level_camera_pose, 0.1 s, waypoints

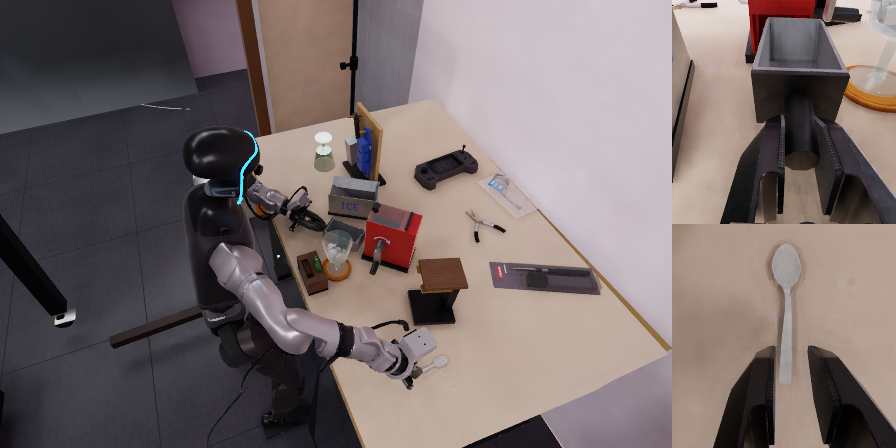R 181 923 338, 56 81 16, 45 -14 -88, 21. L -44 931 761, 87 20 -45, -46 -1 -89, 17. Camera 965, 0 77 64, 100 0 0
R545731334556581516545486412021 L489733440587520455454499411017

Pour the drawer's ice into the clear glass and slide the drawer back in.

R545731335556582515545486412020 L489733440586520454453499412000
